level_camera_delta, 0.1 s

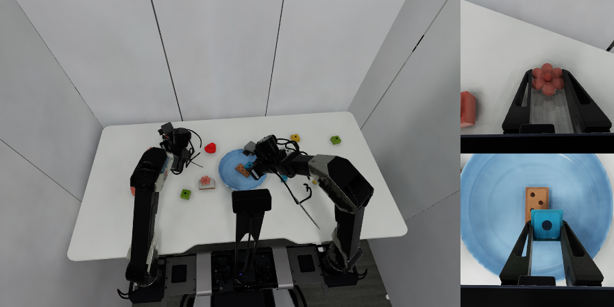R 70 828 499, -48 77 41, 65 0 76, 31. L -289 855 678, -51 34 79, 84 -1 55, 37. Camera 878, -1 83 56, 100 1 0

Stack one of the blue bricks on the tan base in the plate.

R486504503500501501487 L500500500500500500486
